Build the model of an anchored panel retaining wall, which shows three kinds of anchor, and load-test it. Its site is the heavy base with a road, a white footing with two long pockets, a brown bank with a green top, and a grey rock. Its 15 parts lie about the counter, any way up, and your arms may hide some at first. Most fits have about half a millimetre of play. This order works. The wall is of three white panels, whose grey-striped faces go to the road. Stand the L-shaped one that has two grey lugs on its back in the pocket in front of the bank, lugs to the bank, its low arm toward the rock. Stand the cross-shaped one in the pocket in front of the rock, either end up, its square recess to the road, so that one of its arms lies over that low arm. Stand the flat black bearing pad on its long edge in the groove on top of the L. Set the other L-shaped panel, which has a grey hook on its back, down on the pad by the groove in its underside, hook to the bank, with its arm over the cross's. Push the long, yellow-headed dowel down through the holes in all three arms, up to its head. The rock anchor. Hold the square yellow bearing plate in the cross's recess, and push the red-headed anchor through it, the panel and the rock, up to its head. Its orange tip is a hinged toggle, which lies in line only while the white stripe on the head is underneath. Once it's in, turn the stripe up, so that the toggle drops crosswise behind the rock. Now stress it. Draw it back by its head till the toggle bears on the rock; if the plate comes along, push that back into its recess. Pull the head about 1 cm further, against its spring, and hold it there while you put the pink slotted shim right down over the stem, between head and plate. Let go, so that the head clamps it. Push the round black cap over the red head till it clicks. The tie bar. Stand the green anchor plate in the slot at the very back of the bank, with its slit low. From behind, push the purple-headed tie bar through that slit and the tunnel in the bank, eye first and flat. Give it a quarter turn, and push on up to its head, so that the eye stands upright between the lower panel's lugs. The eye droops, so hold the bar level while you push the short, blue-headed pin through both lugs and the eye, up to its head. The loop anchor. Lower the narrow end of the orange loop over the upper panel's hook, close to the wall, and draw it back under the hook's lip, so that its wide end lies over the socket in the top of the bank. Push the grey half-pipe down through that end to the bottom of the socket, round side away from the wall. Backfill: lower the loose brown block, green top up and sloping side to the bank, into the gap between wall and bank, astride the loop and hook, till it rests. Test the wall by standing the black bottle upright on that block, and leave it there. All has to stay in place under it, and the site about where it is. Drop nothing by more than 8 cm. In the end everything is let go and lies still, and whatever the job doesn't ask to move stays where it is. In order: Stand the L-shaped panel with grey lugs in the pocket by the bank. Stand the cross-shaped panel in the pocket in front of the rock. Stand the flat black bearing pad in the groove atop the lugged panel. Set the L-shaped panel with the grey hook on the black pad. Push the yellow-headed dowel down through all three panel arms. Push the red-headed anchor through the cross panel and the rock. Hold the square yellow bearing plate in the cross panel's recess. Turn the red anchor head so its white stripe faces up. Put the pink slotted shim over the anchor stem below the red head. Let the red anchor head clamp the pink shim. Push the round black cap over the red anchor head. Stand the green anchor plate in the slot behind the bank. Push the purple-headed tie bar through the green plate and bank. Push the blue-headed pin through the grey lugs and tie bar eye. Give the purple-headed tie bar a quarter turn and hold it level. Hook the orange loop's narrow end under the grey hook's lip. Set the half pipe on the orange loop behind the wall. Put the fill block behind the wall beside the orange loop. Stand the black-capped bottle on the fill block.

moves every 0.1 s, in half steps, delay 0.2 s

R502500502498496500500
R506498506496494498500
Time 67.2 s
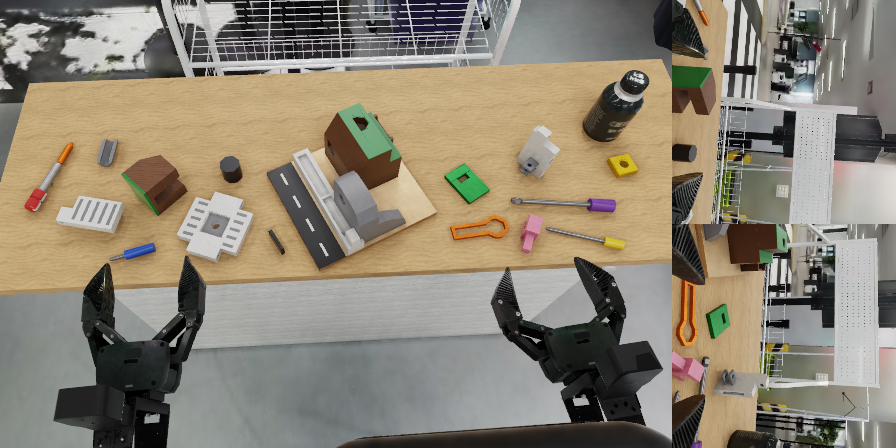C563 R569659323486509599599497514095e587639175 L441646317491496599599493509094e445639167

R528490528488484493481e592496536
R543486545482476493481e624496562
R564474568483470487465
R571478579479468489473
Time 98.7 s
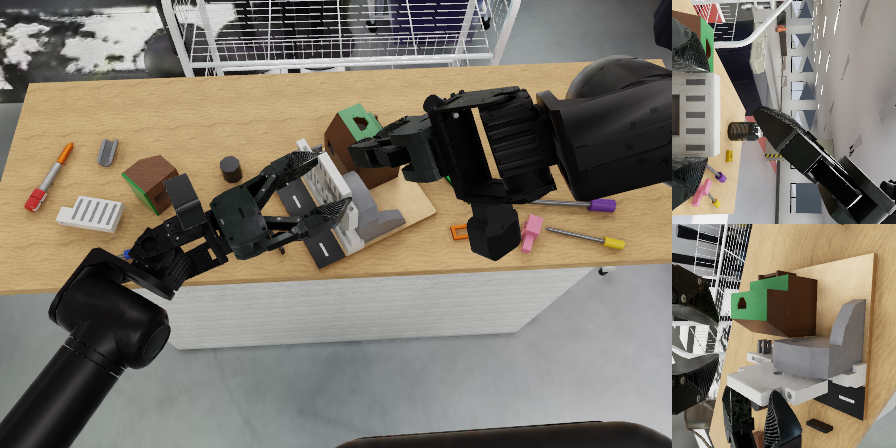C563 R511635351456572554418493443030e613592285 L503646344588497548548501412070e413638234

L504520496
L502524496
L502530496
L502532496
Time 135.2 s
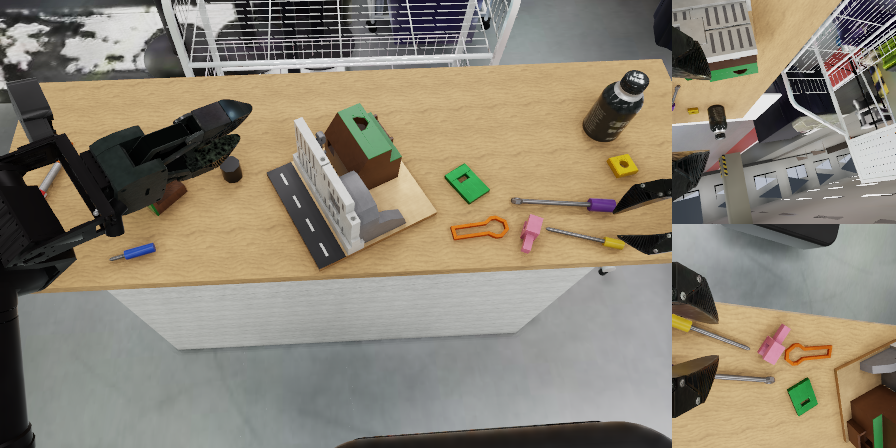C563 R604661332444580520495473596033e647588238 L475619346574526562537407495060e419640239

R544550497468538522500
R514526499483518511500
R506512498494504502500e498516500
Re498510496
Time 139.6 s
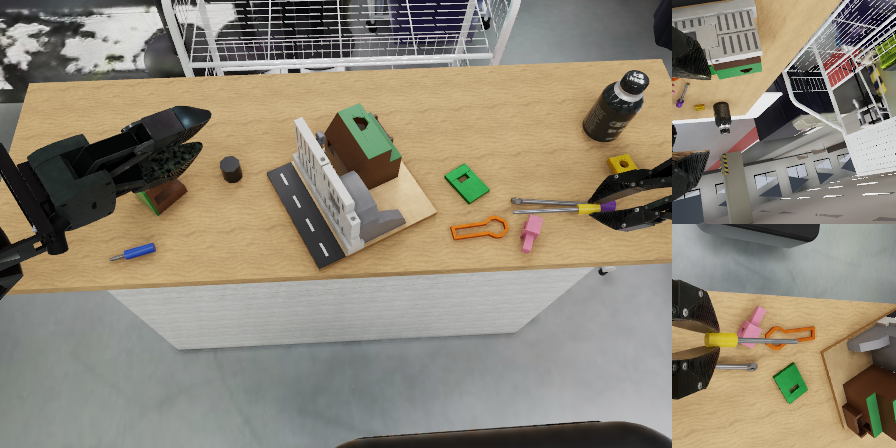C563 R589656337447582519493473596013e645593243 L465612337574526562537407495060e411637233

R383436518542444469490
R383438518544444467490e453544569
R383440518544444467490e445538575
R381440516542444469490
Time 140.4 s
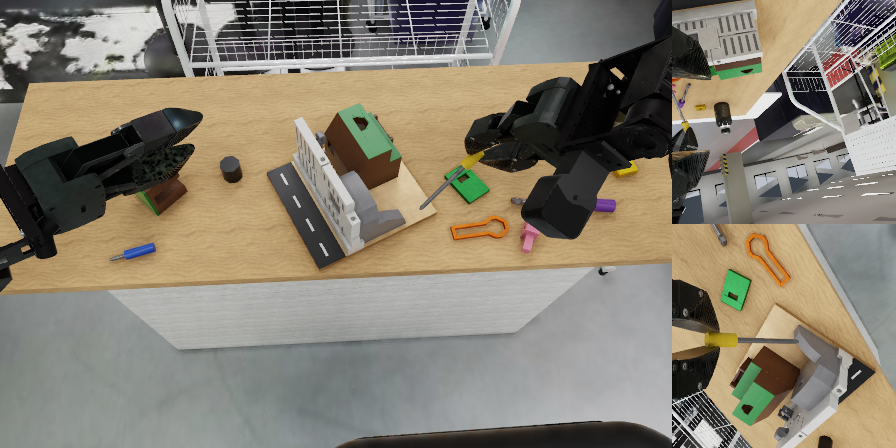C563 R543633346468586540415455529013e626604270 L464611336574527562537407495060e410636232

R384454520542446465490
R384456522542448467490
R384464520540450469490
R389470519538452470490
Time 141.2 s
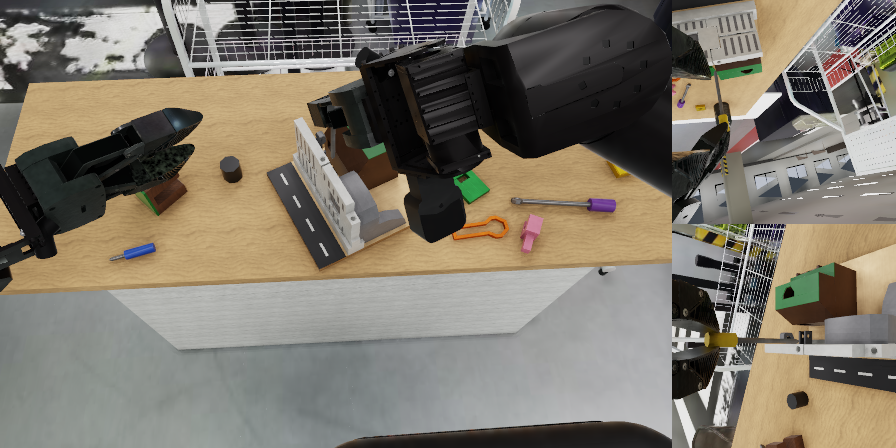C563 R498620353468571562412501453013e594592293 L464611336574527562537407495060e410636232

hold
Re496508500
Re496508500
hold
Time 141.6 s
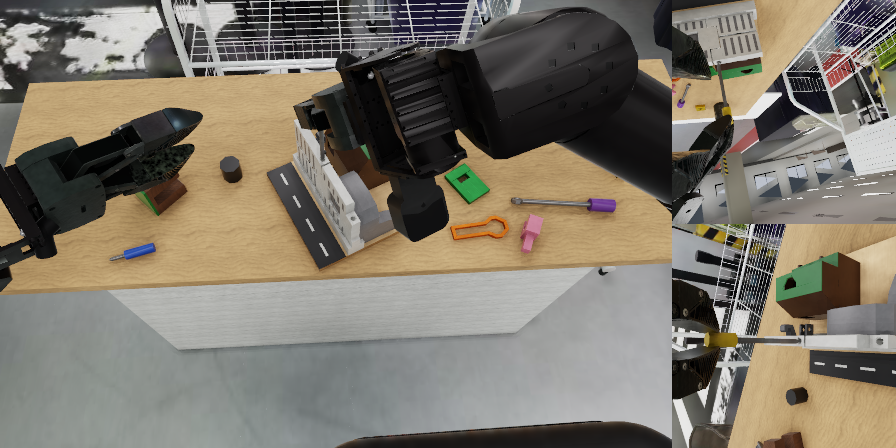C563 R495621354468571562412501453013e591592294 L464611336574527562537407495060e410636232

hold
hold
R500506500
R500512500
R500510498
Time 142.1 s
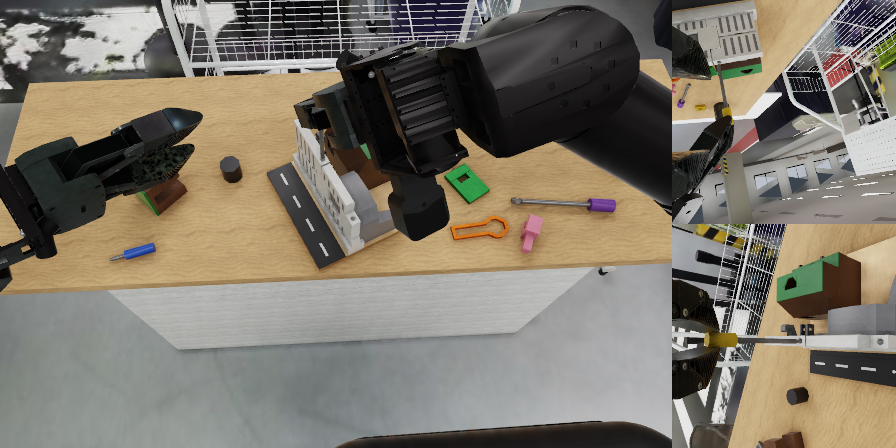C563 R495621354468571562412501453013e590593293 L464611336574527562537407495060e410636232

R500508498
R500508500
R500510498
R500508498
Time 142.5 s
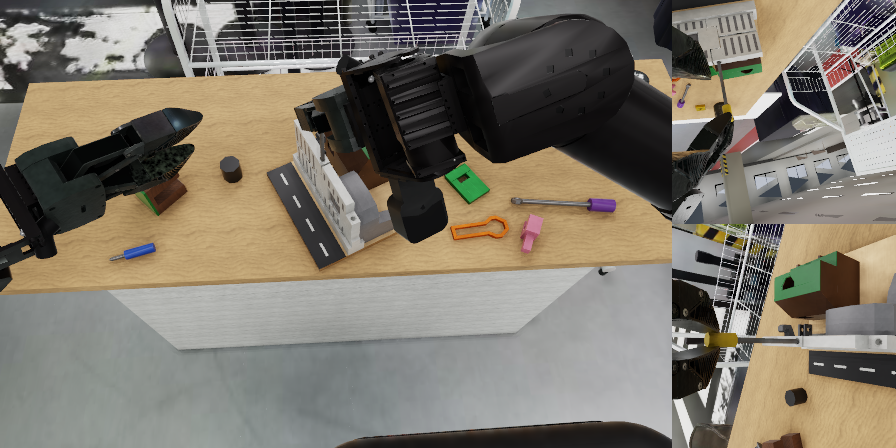C563 R495622354468571562412501453013e590594293 L464611336574527562537407495060e410636232

R500512498
R500516498
R502516498
R500516498
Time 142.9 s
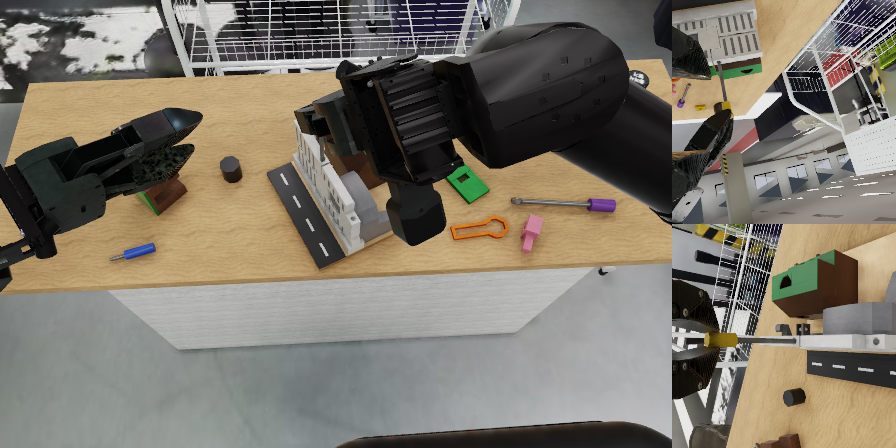C563 R495624354468571562412501453013e591595293 L464611336574527562537407495060e410636232

R500516498
R500516498
R502516500
R500516498
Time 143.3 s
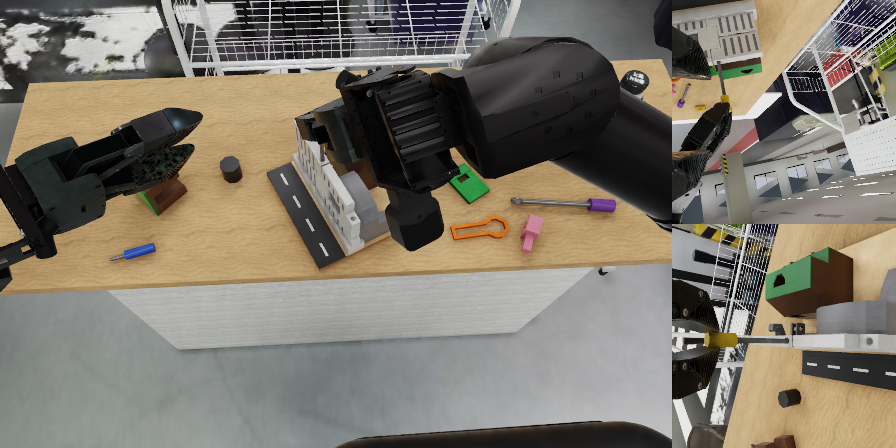C563 R495627354468571562412501453013e591597293 L464611336574527562537407495060e410636232

R500516498
R500514498
R500516498
R500516498
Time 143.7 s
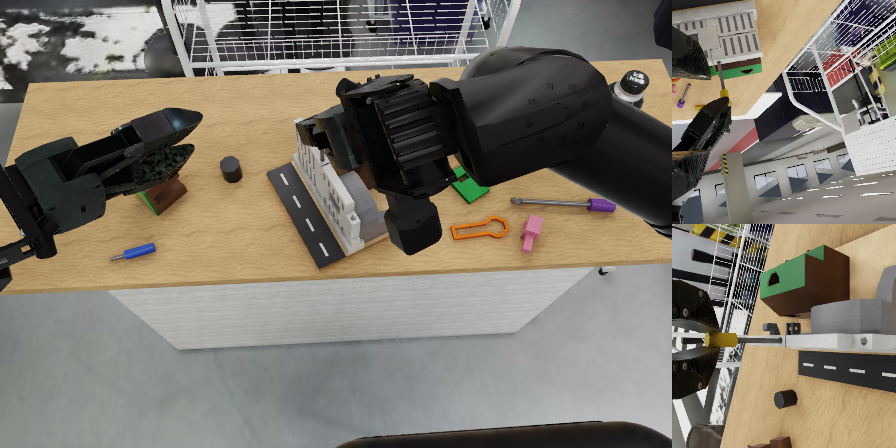C563 R495629354468571562412501453013e591598292 L464611336574527562537407495060e410636232

R500516498
R502516498
R502514498
R500516498
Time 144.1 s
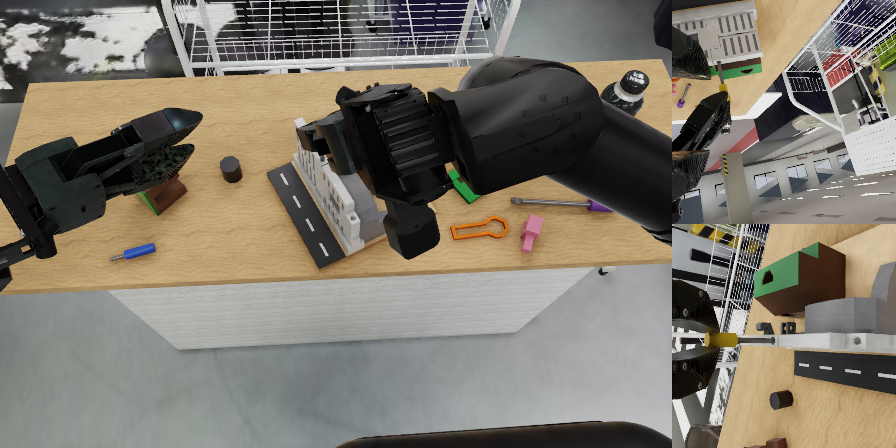C563 R495632354468571562412501453013e592600292 L464611336574527562537407495060e410636232

R500516498
R500516498
R500514500
R500516498
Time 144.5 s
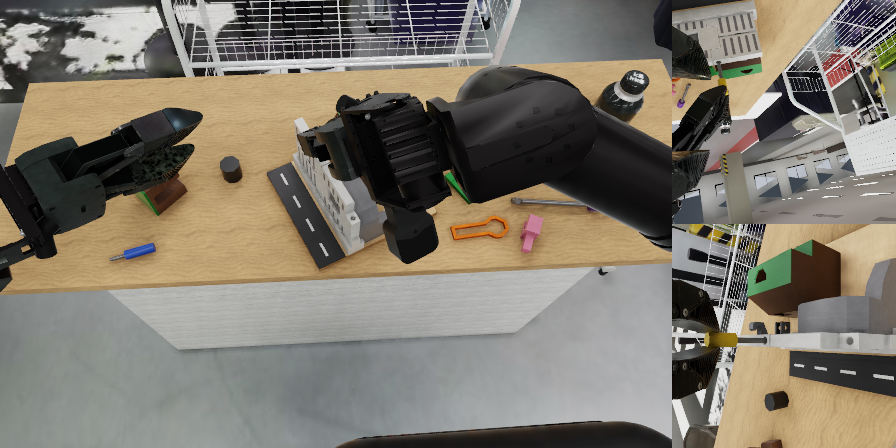C563 R495635354468571562412501453013e592601291 L464611336574527562537407495060e410636232

R502516498
R502516498
R500516498
R500516498
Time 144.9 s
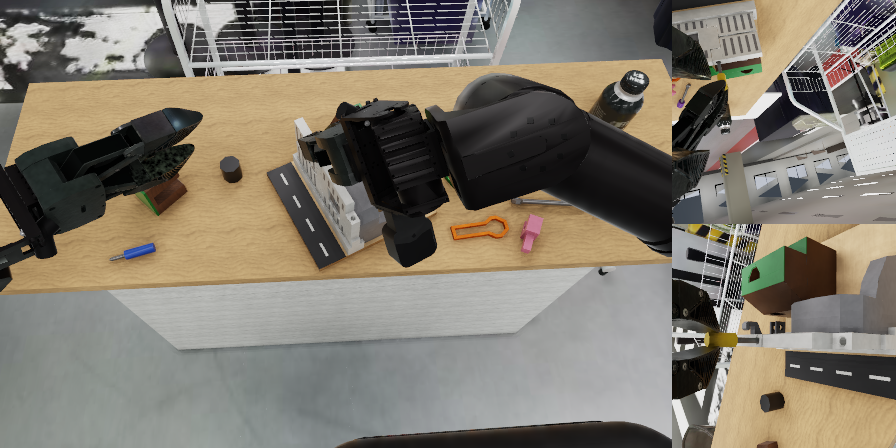C563 R495637354468571562412501453013e592602291 L464611336574527562537407495060e410636232

R500516498
R500516498
R500514498
R500514498
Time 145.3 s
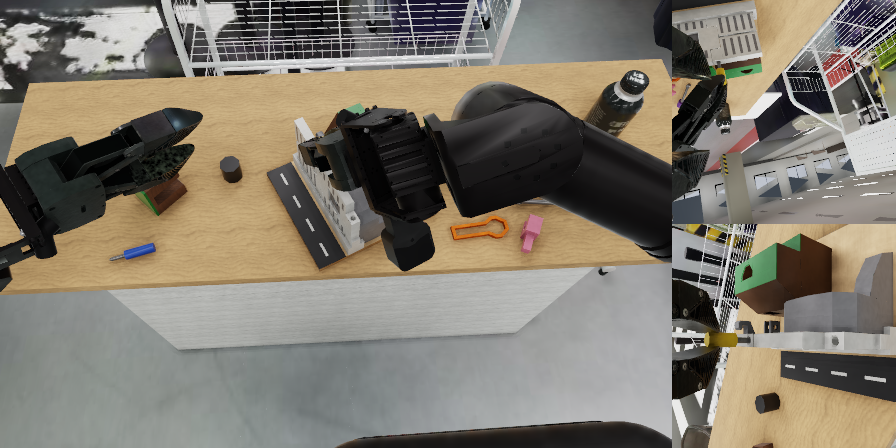C563 R495640354468571562412501453013e592604290 L464611336574527562537407495060e410636232

R500516498
R502516498
R502512498
R500510498
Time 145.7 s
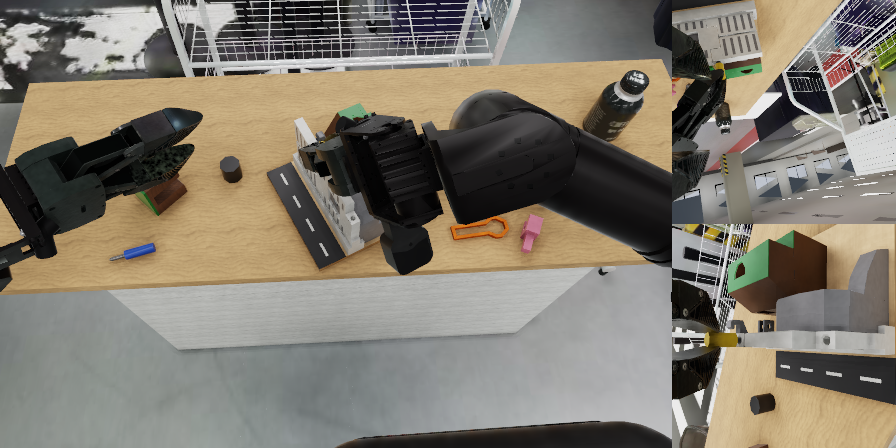C563 R495643354468571562412501453013e592605290 L464611336574527562537407495060e410636232

R500508498
R500506498
R500506498
R500506498
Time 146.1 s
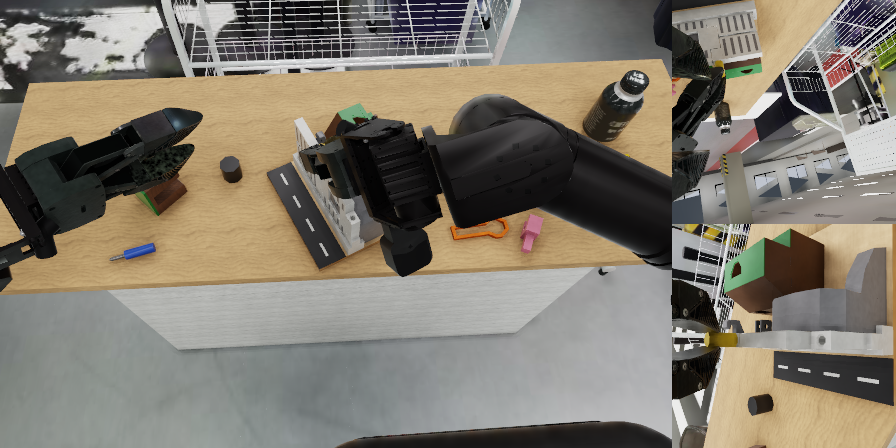C563 R495644354467571562412501453013e593606290 L464611336574527562537407495060e410636232

R500506498
R500506498
R500506498
R502506498
R502506498
R500506498
R500506498500500500519 L490506499502494506500
R502506498500500500519 L478512501503490510500
R502506498500500500515 L464518498503488514500
R500498500500500500507 L452526497503486516500
R507480484 L438534498505486520494
R516462469 L430540497507488520494
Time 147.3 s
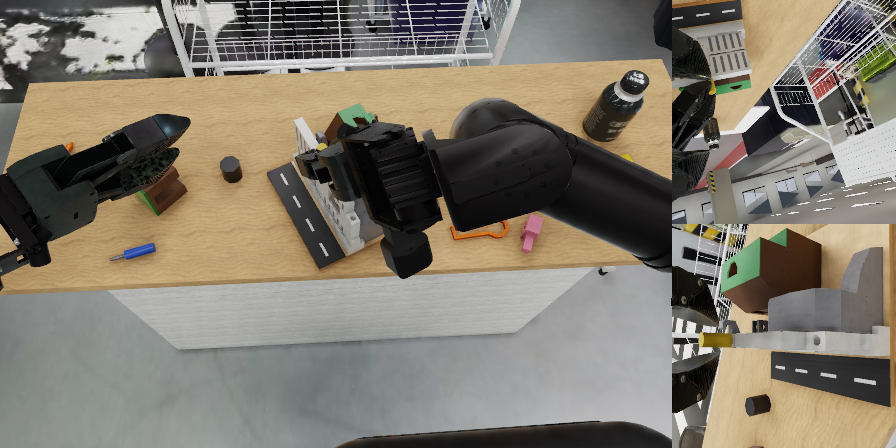C563 R495645354468571562412501453029e594606289 L458614337566531568545411497060e410637229

R532452466497510518500 L424542499507488522493
R544454465490520535500 L422546499507490522495
R574480475481530551505 L422544499508492525495
R591494484476536563505 L422544499506494524500e487492481
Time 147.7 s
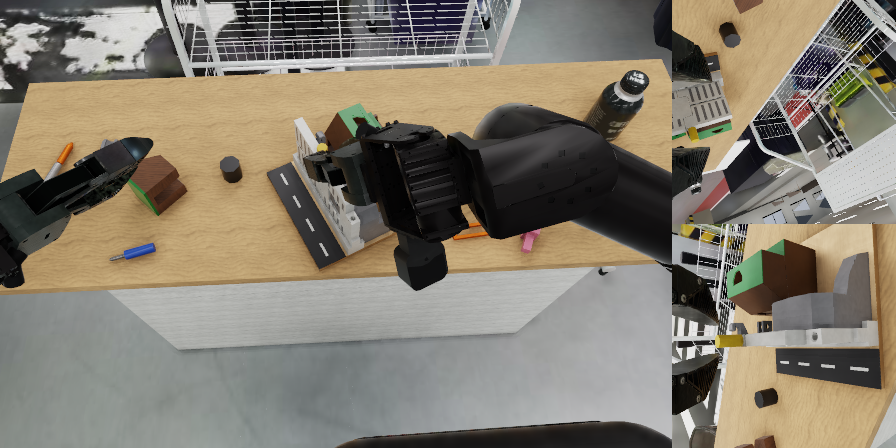C563 R500638348465570562410492457030e601607285 L443623337554538575560420497054e410638225

R613512491472542564507 L424542499506496524495e479484481
R615516494472544564505 L420546499504498526500
R620522500472548562507e589516370 L424546499502500526495
R624526502472548560505e574496375 L424540503504500526500e479482483
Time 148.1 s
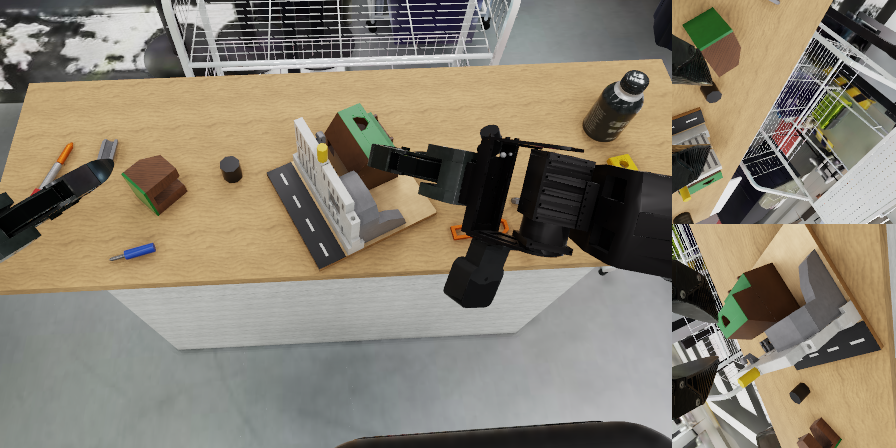C563 R520637345451562561417446488035e623615266 L427633337543543579574433496049e408636222

R626532504470548558507 L426538503504504526500e463466459
R628534506468548554505 L428548499502506530500
R626534508468550552506 L432552499500508530495
R626534510471552550505 L436554500498510528500e458446467
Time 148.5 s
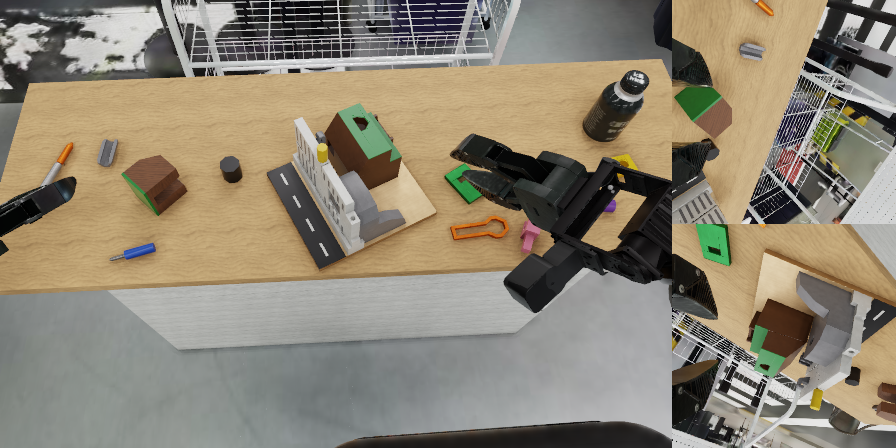C563 R544642347447552567452417527042e638613242 L410642338534549580586450494046e403632218

R624536510469552548506 L432556501494510530495e457440479
R625540512469552548505 L430562501492510532500
R627538516469554546506e484550441 L434560504490512529500
R629538517467554548505e473566450 L435564506488512529500
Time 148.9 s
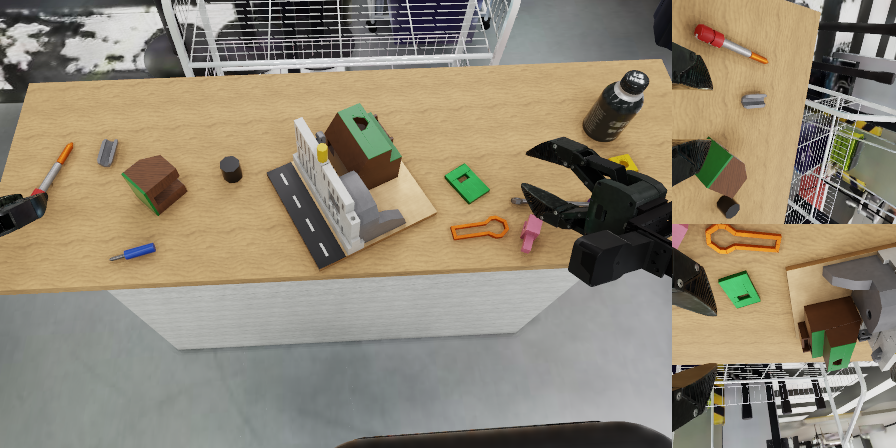C563 R569648349453549574502417556048e644607228 L395652339528557578595470488041e396622213

R625536520467556548506 L439560510488512529500
R627538522467558546500 L449556513486514527500
R619536524467558546500 L467548516486512523500
R616534528465558546500 L481540519489508519500
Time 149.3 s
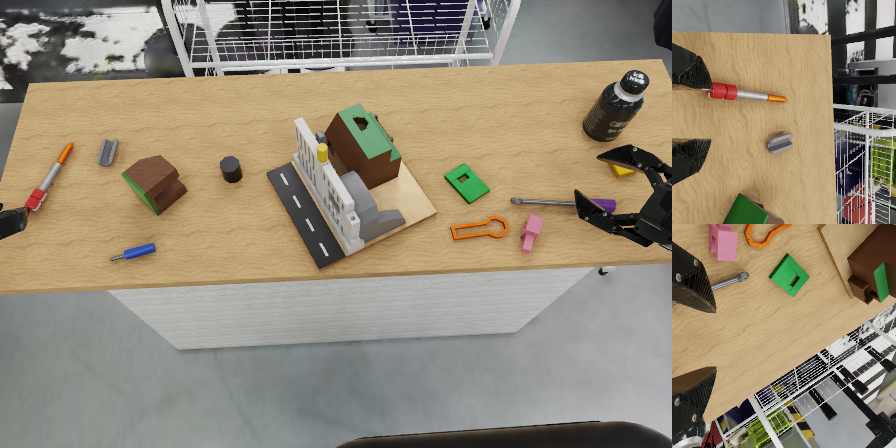C563 R595657352466554577552443563054e639618221 L382664341521568570598490481040e391612217

R602534531465556544500 L495522512493504510500
R594536534467556540500 L500504504
R562534532474546532500
R534528530480536527500
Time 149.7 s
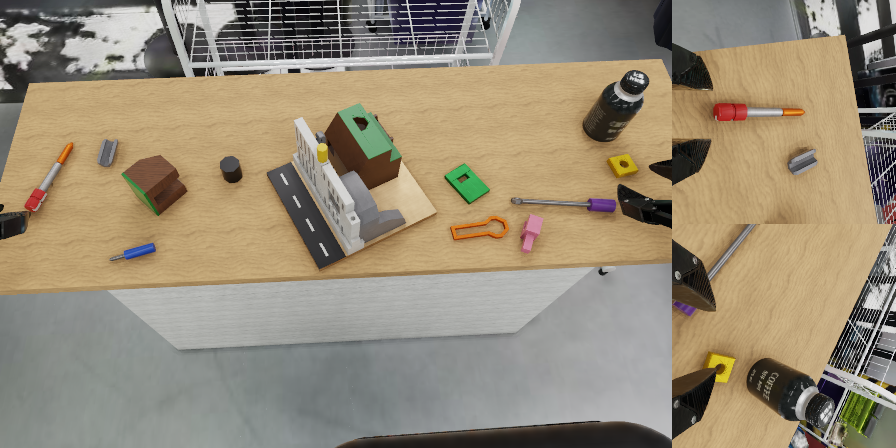C563 R617667356478565573588482543056e633626228 L378670343516574565597500476040e390609223

R513514519489520515500
R503502508498506506500
hold
hold
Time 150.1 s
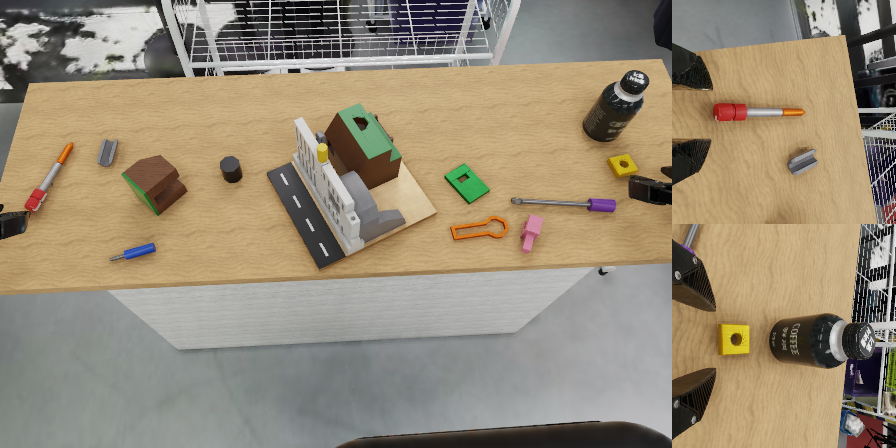C563 R624671361483571568597500524056e628630239 L378670343516574565597500476040e390609224

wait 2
L503514514
L504526524
L507522518
L503514514
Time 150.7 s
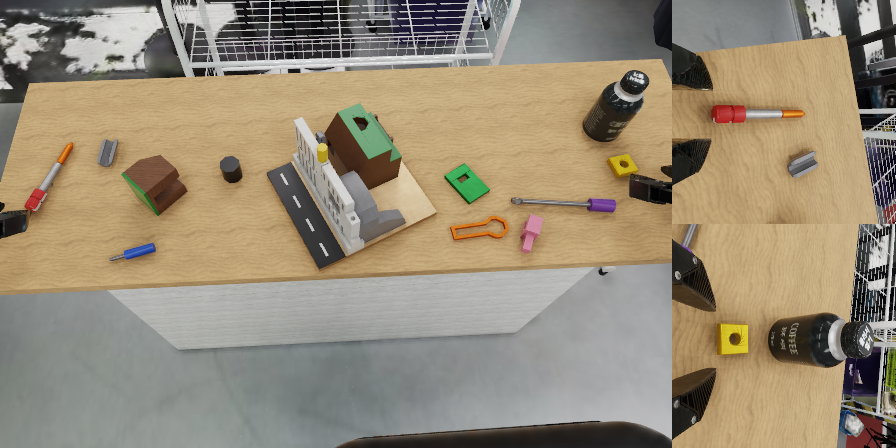C563 R624671361483571569597500524056e628630239 L378672345516575565597500476040e390610225

L503514516
L507516516
L503512514
L501508508
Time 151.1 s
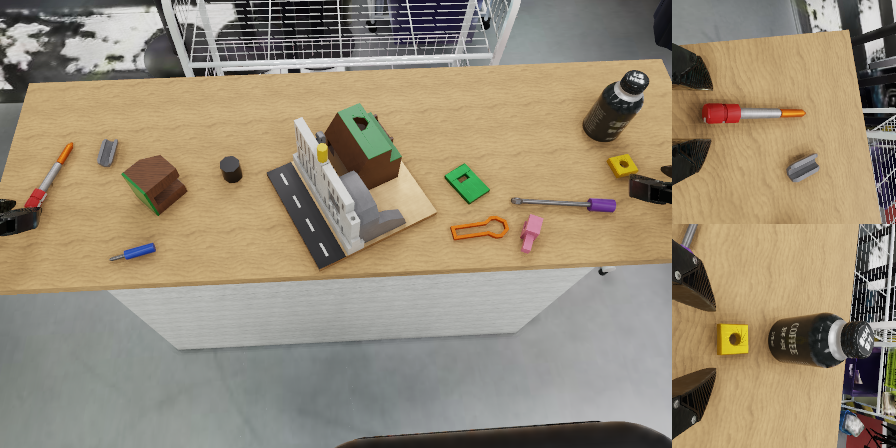C563 R624671361483571569597500524056e628630239 L379676348516575565597500476040e392613229

L502508506
L503510510
L505510512
L503508510
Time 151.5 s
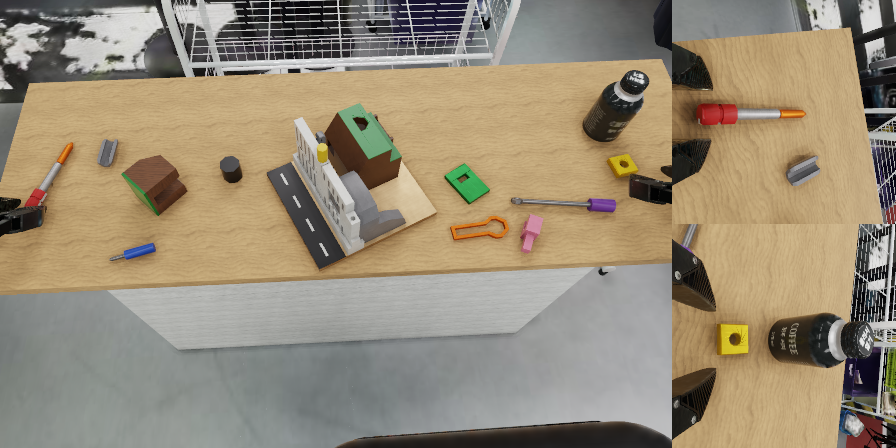C563 R624671361483571569597500524056e628630239 L379678350516575565597500476040e393614231

L502504504502500500460
L500502502502500500460
L500502500500502500470
L500500500500500500483
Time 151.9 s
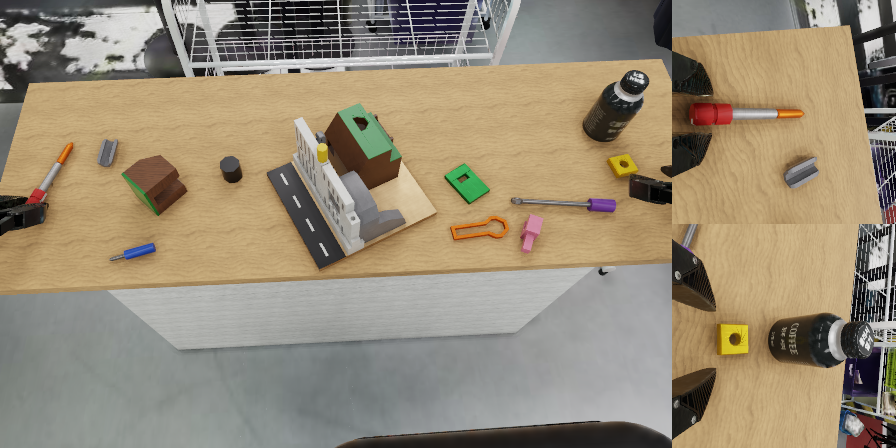C563 R624671361483571569597500524056e628630239 L379679351516574565597500476024e394615232

L502500500500500500483
L502502500500500500483
hold
hold
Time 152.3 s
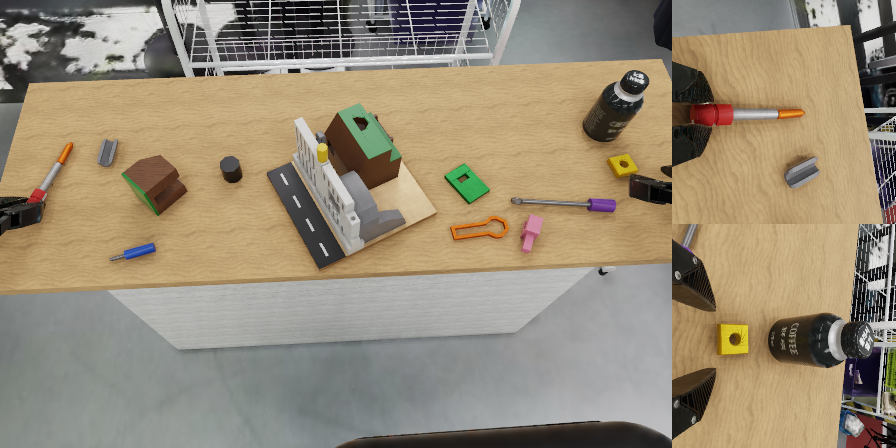C563 R624671361483571569597500524056e628630239 L379679351516574565597500476018e394615232

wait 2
R497514514
R492526524
R493522518
R497516516
R497514518
R493516516
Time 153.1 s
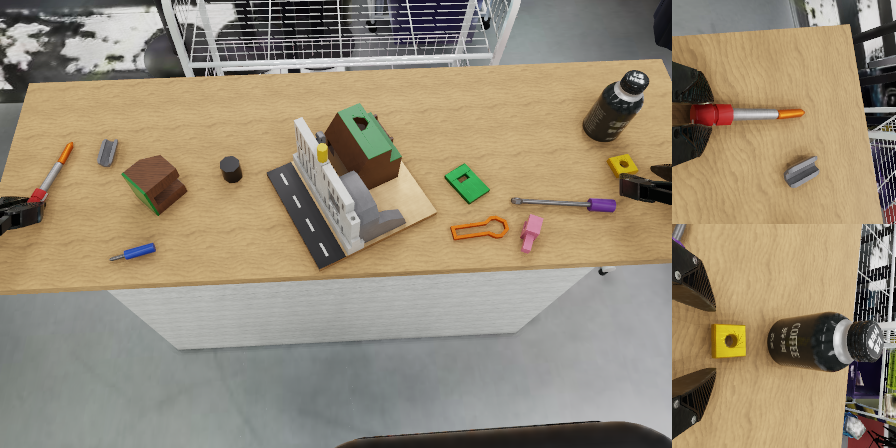C563 R623675364482571569597501524056e627631241 L379679351516574565597500476018e394615232

R497512514500498498500
R501508510
R499508508
R499506510
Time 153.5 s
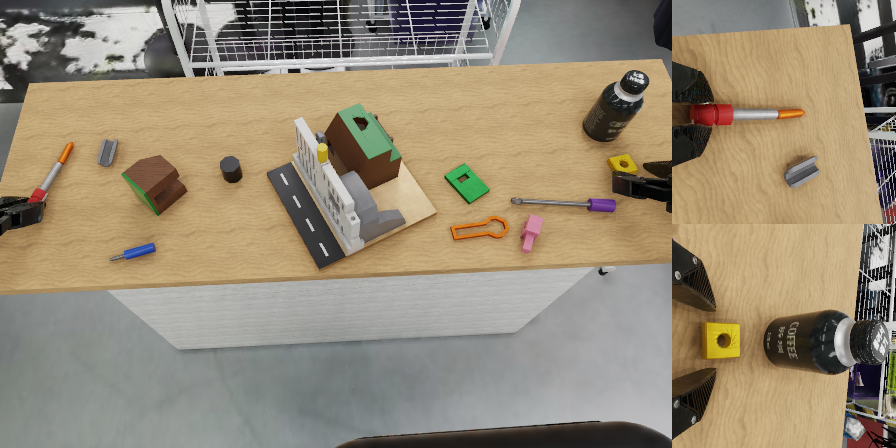C563 R622678367482571569597501525056e625631243 L379679351516574565597500476018e394615232

R497508512
R497510510
R500506506500500500460
R500500502500500500460
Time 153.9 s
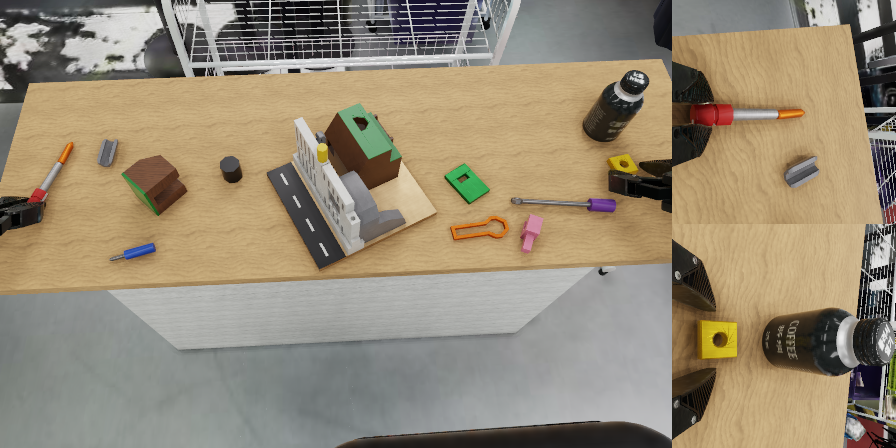C563 R622680369482571569597500525056e625631245 L379679351516574565597500476018e394615232

R500498502500500500460
R500498500500500500466
R500498502500500500466
R500498502500500500466
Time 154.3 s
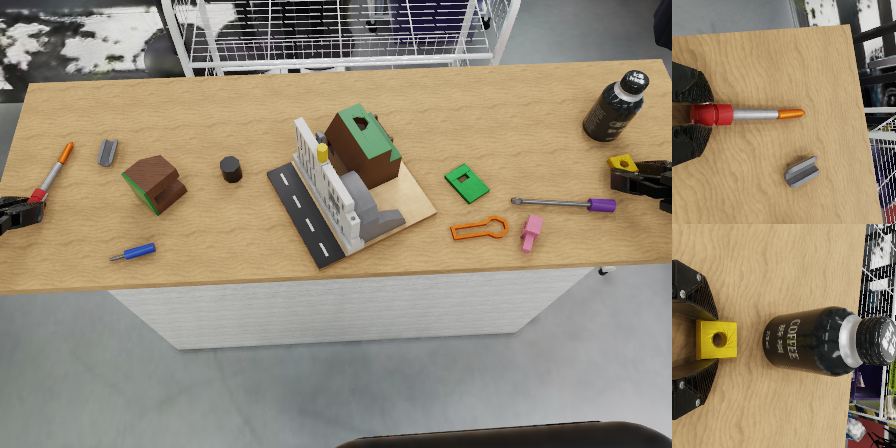C563 R622681369482571568597501525035e624631245 L379679351516574565597500476018e394615232

hold
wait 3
R500476500 L500474500
R500454500 L502448500502502502490
R484422505497498514490 L534424506513512515490
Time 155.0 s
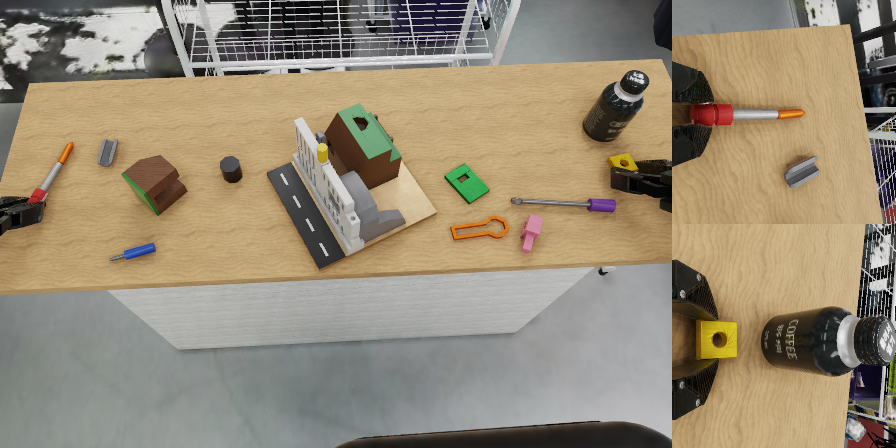C563 R621680369482571568597501525035e625630246 L379679351516574565597500476018e394615231

R468412506490496527490 L566418508522520526490
R447406511488496535490 L606432503524526530490
R427410509485496541490 L618436502524526530490
R409418508485496543490 L632442501524526528490
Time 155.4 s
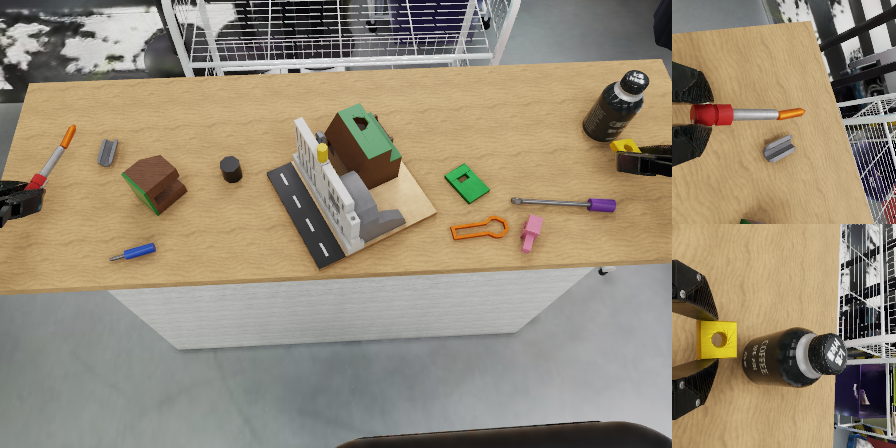C563 R616666369470572563595516526035e625626252 L387666352512570570594515469018e391612225

R407422508485496543490 L630444501524524528490
R403426506485496543490e487458551 L632448501522526528490
R403428506485496543490e503446538 L630450501520524527490
R410442504481498541490 L632452501520524527490
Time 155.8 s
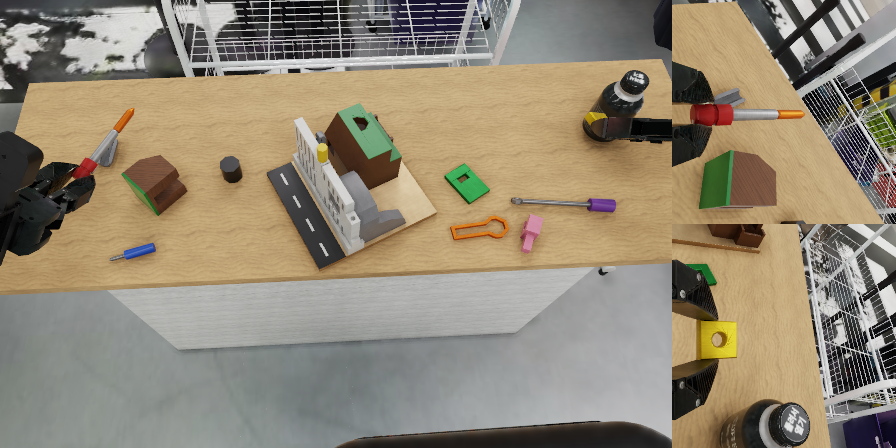C563 R596650369446565553584548526035e621619265 L411656352510560580582540460018e390611220

R407448506481498541490 L634450501522524526490
R398452503481496543490 L636452499522524526490
R398456501481496543490 L636454499522524526490
R396464499481496543490 L636454501522524526490
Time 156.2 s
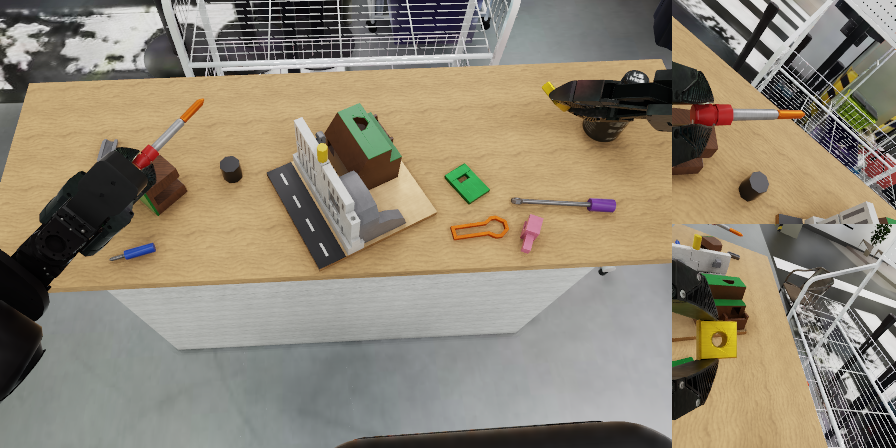C563 R574637370426551544563574521035e619612273 L436647352511550586565562456018e392613224

R394468499481496543490 L634456499522524528490
R390472497481496545490 L635460497522526528490
R388476497481496547490e460530505 L635460497522526528490
R392500491481496545490e466538496 L629464497522526530490
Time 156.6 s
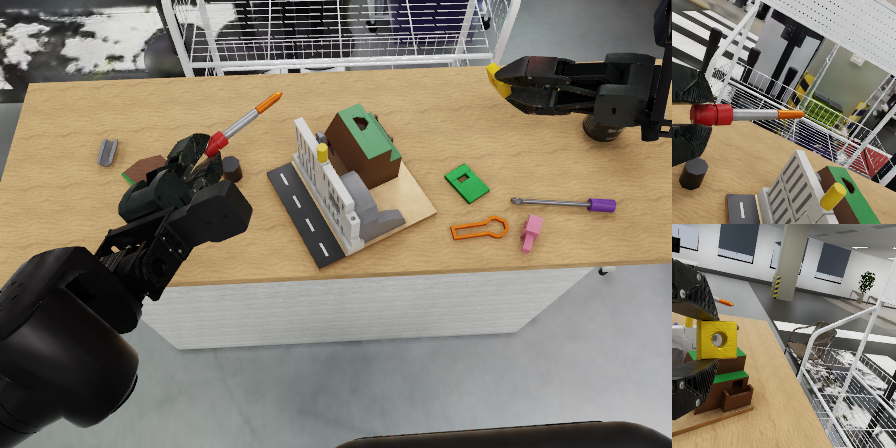C563 R551628369411529535536593512035e609614278 L462639353516538591544580459018e397617236

R395528485480494537490 L627464496524526530490
R415538482484494531490 L600474499522522530490
R443542484488496523490 L576482499518522527490
R478528493493500512490 L534492500511512517490
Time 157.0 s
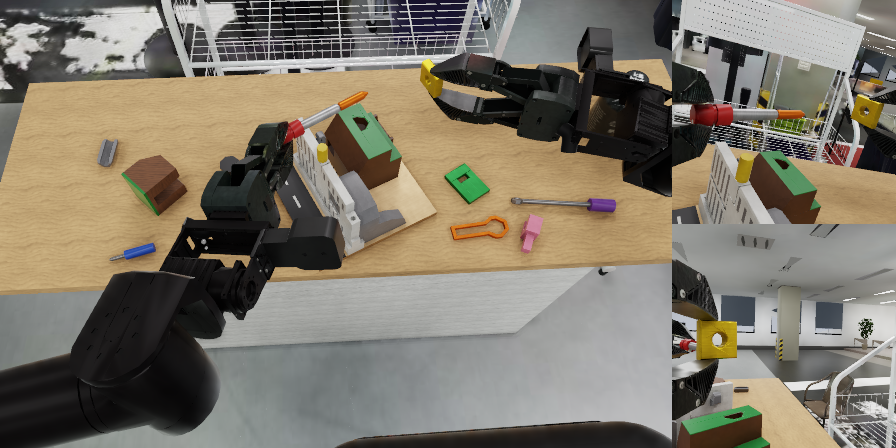C563 R529627367405504530505600501035e600622279 L487632353525526593519593469018e404617251

R492512497e504504494 L508496501504504504490e502500502
Re510498497
R500504498
R500498500 L498496500
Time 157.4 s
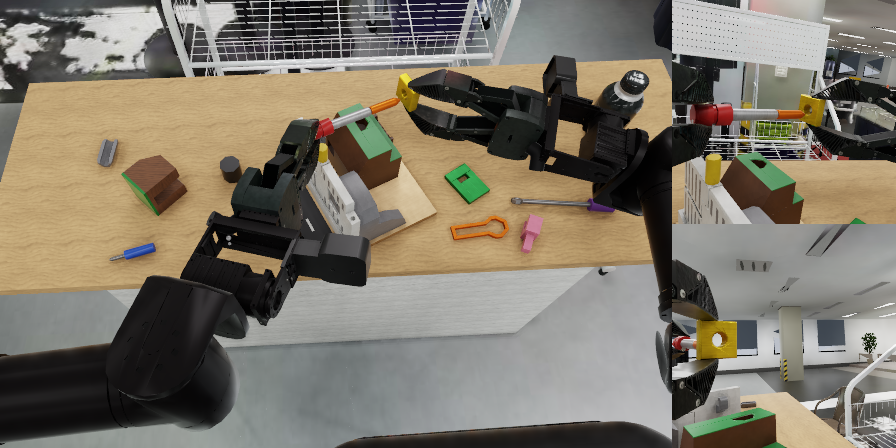C563 R524631366404498529496600497035e597625278 L494630353530523593507596474018e406615256

L500496500
L500496500
hold
hold
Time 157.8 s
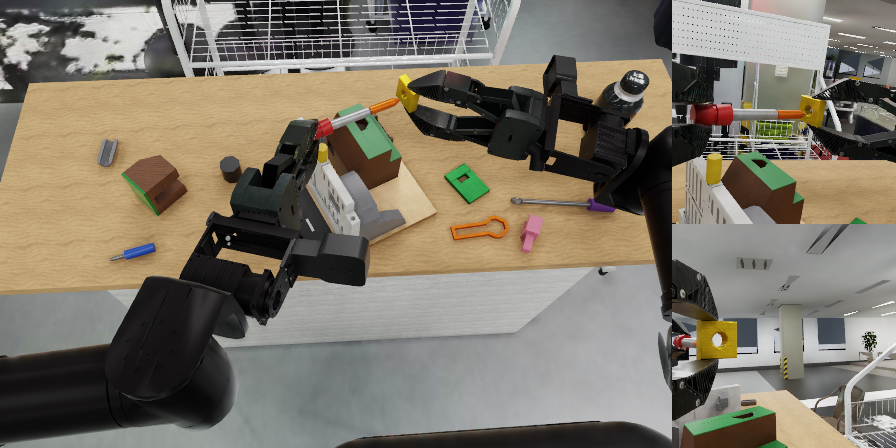C563 R524631366404498529497600497035e597624278 L494630353530523593507596474018e406615256

hold
hold
R502504498
R504506498502502502490
R498506496
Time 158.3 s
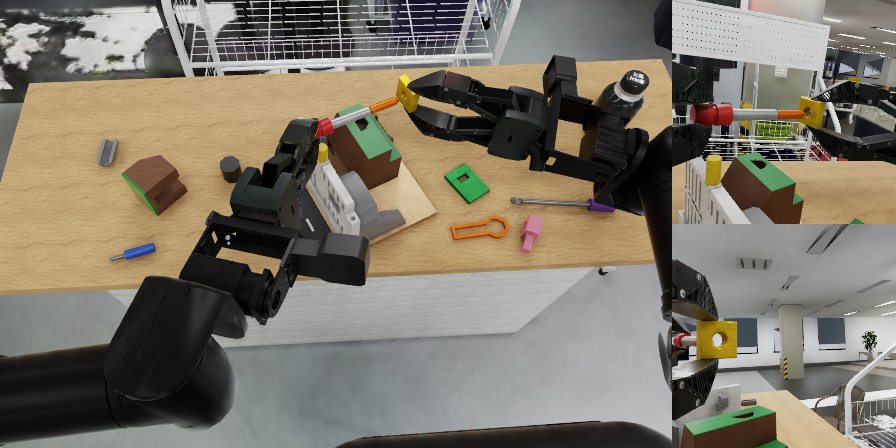C563 R524631366404498529497600497035e598625277 L494630353530523593507596474018e406615256

R490500493
R488496493
R487498491e511504491
R486500493e515504491
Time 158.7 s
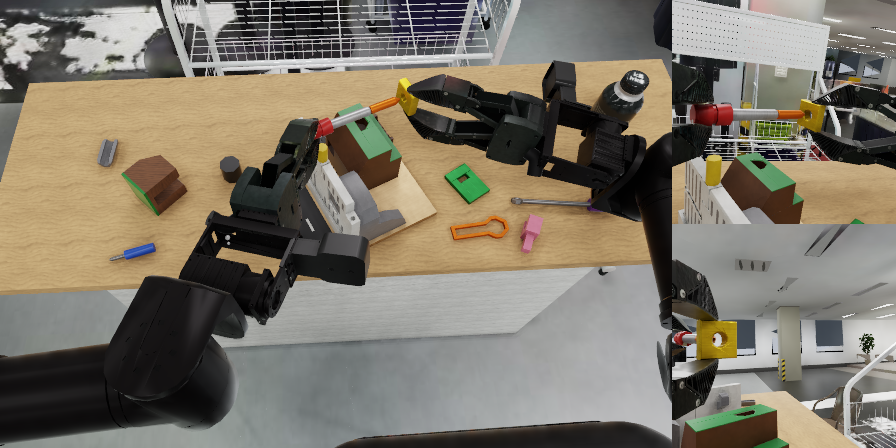C563 R523632365405497530496600498035e598627276 L494630353530523593507596474018e406615256

R487506489
R489502491
R492502495
R492500497
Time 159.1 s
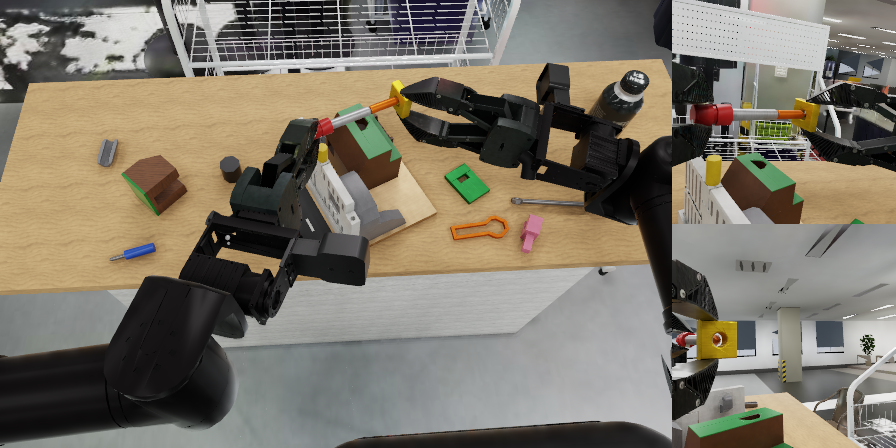C563 R521632364405497530496600498035e599628274 L494630353530523593507596474018e406615256

R492498497
R488498495
R485498491
R485498491e506502494
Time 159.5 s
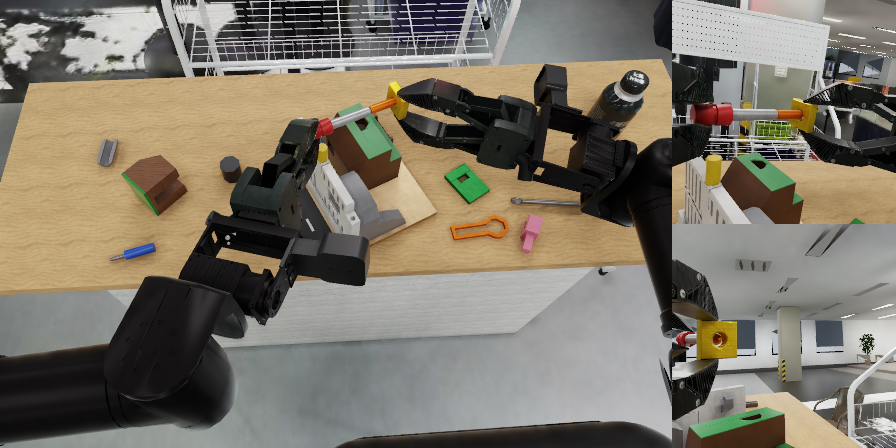C563 R520632363405497530496600498035e599629273 L494630353530523593507596474018e406615256

R486500493e508502495
R487502491
R487500491
R486500493
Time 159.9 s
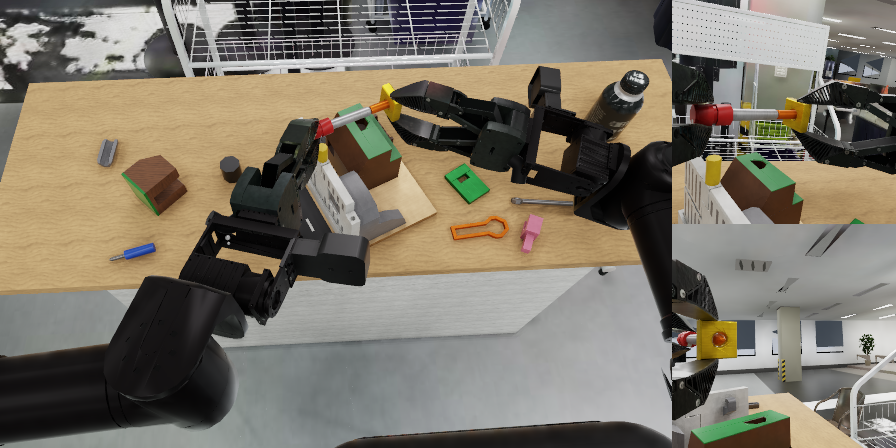C563 R518631362405497530496600498035e600630272 L494630353530523593507596474018e406615256

R484500493
R486500493
R487498491
R487498491
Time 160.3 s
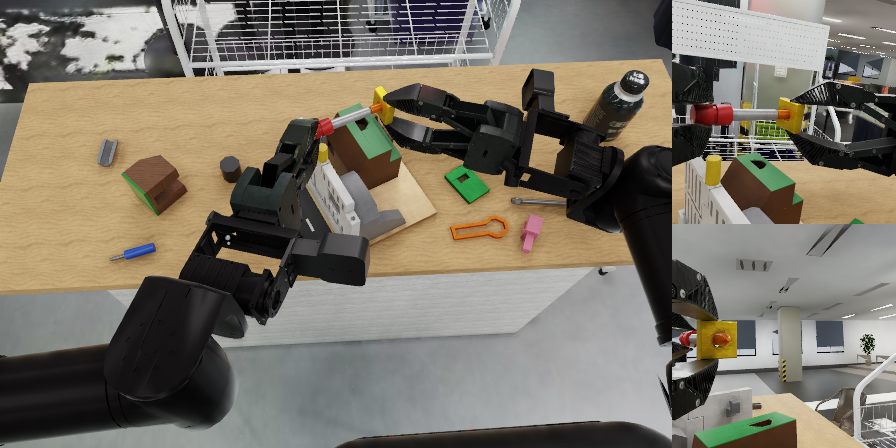C563 R515631361405497530496600498035e599631271 L494630353530523593507596474018e406615256

R484500493
R486500493
R486500493
R486498493
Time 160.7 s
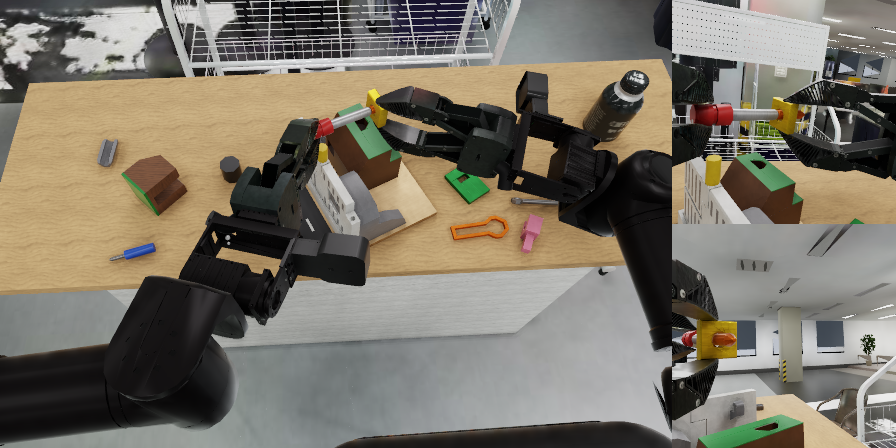C563 R513631360405497530496600498035e599633269 L494630353530523593507596474018e406615256

R486498493
R485498491
R487500491
R487500491
